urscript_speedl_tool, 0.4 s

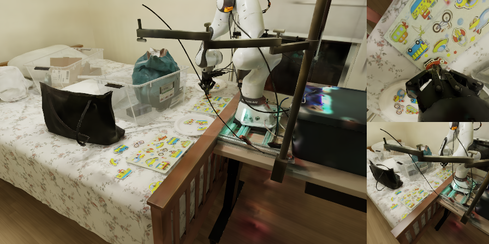R 174 675 1631, 5 100 -5, -95 3 -30, 11. Camera 718, 0 49 87, 100 0 0

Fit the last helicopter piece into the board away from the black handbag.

speedl(in_tool([0.002, -0.003, 0.021, 0.00, 0.00, 0.00]), a=5)
rq_move(255)
